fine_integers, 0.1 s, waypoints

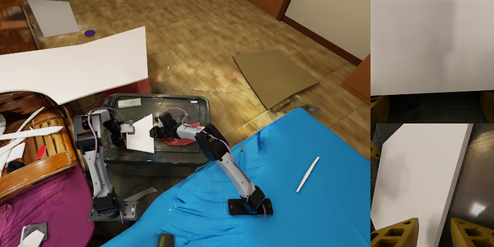R 426 162 473, 24 69 -68, 34 -72 -61, 30. L 412 338 462, 3 -25 -97, -99 -14 0, 85. Camera -163 15 1471, 55 -4 -83, -3 -100 2
42592,16236,47306,-23481,-3070,-4606,3014,41237,33818,46237,22284,-19444,2847,8493

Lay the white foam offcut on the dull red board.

41315,18697,49333,-22594,-3627,-4528,2985,41447,30500,47631,21393,-19137,3759,8542
